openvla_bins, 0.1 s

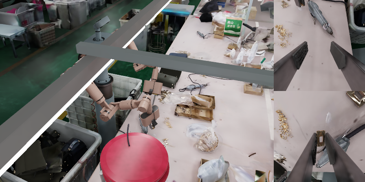R 115 268 1798, 16 67 72, -78 53 -33, 17. L 102 102 1964, -19 98 -1, -95 -18 26, 53. Camera 1286, 0 -83 -56

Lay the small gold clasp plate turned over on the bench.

126 124 129 138 129 119 30 127 129 124 120 128 131 163
